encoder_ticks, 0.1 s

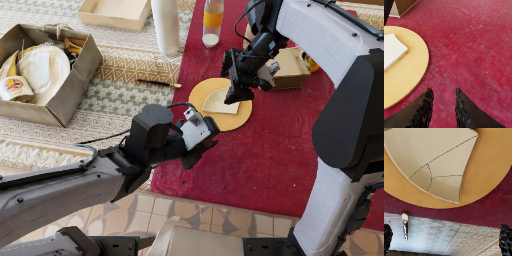R joints 9 121 108 -72 -22 96, 409 -96 107, 0 38 -93, -100 -5 -2, 92. L joints -36 84 27 27 26 14, 257 -49 89, 37 -82 -45, -91 -41 1, 22. Camera 54 3 551, 46 -1 -89, 1 -100 1
2151,3426,3272,1226,1799,3145,92,1643,3008,2359,2354,2345,2208,22

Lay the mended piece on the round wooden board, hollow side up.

done
